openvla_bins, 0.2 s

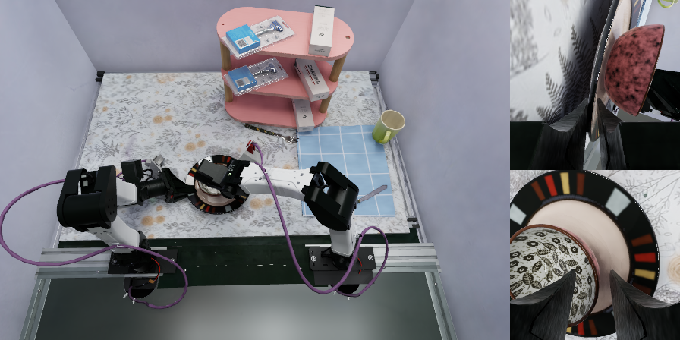R -77 43 999, 3 -17 98, 83 55 7, 35. L -211 67 1031, 82 -17 55, 37 -58 -73, 9. Camera 970, 2 -46 -89

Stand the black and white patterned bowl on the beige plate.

129 127 128 127 128 129 101 128 128 128 128 128 128 0
